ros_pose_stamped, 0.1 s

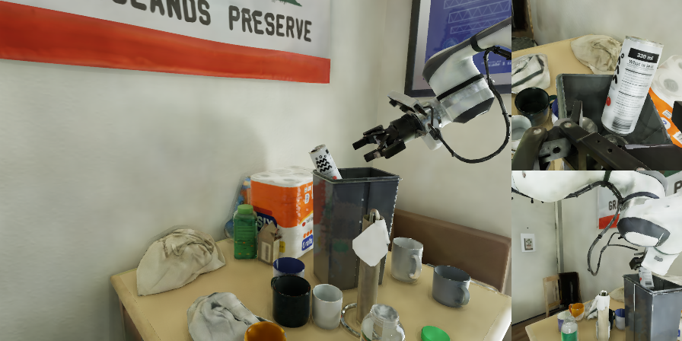R 733 -178 419, 60 63 -50, 79 -57 24, 88. Camera 260 569 538, 77 -60 -20, -61 -79 0
pose: {position: {x: 0.7327, y: -0.1783, z: 0.4189}, orientation: {x: -0.742, y: -0.446, z: -0.484, w: 0.131}}
gripper: {position: 0.0876}

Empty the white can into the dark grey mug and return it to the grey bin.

pose: {position: {x: 0.7474, y: -0.1744, z: 0.4171}, orientation: {x: -0.761, y: -0.385, z: -0.503, w: 0.136}}
